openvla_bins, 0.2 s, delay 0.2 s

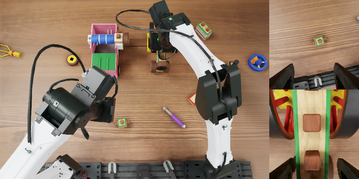R 111 -164 901, 2 7 100, 100 2 -2, 53. L -93 54 677, 15 6 99, 98 10 -15, 50. Camera 905, -1 -32 -95

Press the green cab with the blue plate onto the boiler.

138 114 110 129 122 118 149 128 128 128 128 128 128 139
